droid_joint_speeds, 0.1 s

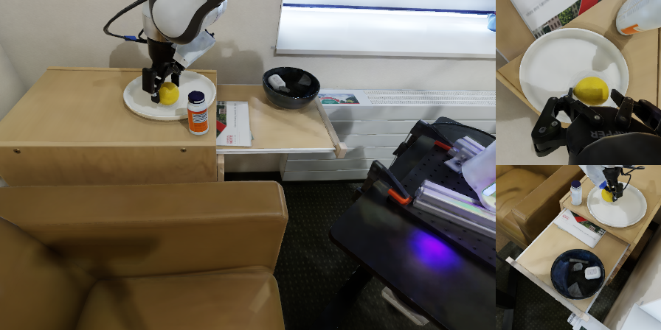R joints 19 65 5 -64 -7 137 2, 736 306 76, 14 5 -99, -38 92 -1, 84. Camera 104 627 501, 48 -51 -71, -69 -72 6

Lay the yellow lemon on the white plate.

[0.00, -0.05, -0.01, -0.03, 0.01, -0.01, 0.00, 0.00]
